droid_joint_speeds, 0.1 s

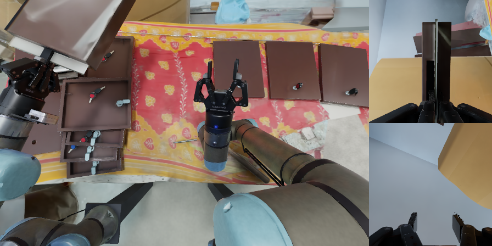R joints 100 -55 119 -285 -94 -27, 523 -120 417, 76 7 65, 19 93 -31, 56. L joints 81 -102 118 -20 101 91, 562 322 387, 94 -35 4, 5 0 -100, 5. Camera 325 -34 730, 19 0 -98, 2 -100 0

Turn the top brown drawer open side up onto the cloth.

[0.05, 0.16, -0.23, -0.13, -0.03, -0.12, 0.37, -0.10, -0.05, -0.01, 0.05, -0.08, 0.01, 1.00]
